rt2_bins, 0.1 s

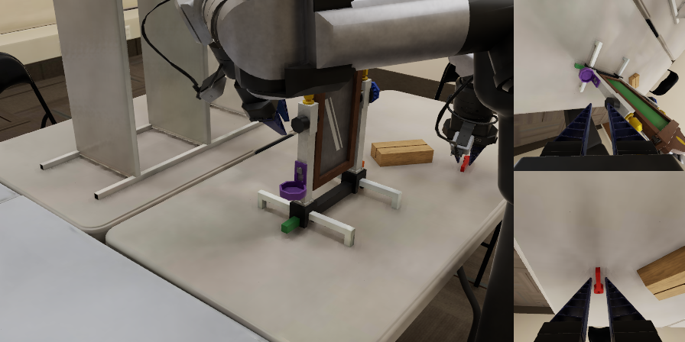R 233 -383 27, 5 -21 -98, 99 17 1, 26. L 387 151 247, -1 -50 -86, 43 -78 45, 32. Camera -206 912 640, 58 -68 -45, -76 -65 0

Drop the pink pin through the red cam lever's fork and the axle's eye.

0 128 128 127 128 128 128 192 128 128 128 128 128 128 176
